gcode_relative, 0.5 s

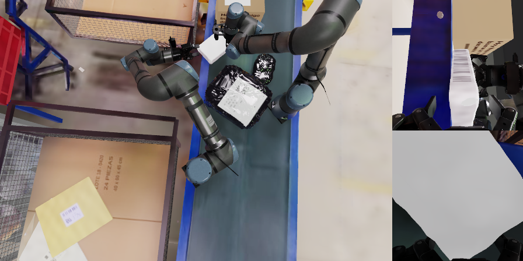R 501 -273 407, -1 0 -100, 83 -55 0, 88. L 574 -120 416, -41 -91 1, 1 0 100, 87. Camera 14 310 1662, 14 -10 -99, -59 -81 0

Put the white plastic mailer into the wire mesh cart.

T1 G91 G1 X5.6 Y11.9 Z-0.1 A0.1 B0.1 C-1.9 S87.6
